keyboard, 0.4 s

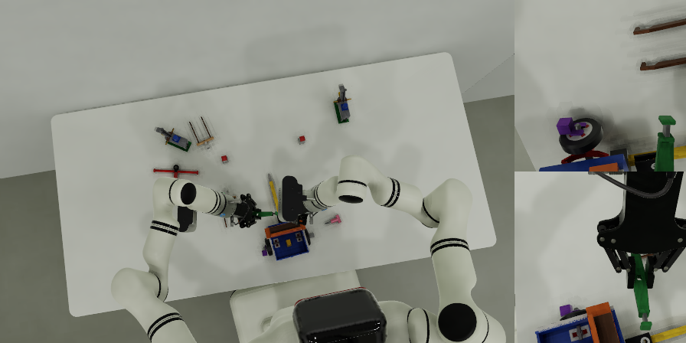R 83 1224 96, -31 95 -10, 1 11 99, 26. L -13 1272 91, 53 84 -10, 1 11 99, 14. Camera 1385, -1 99 16, 100 1 0

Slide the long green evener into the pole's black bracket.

R> a10 f4 L> a1 r1 x14
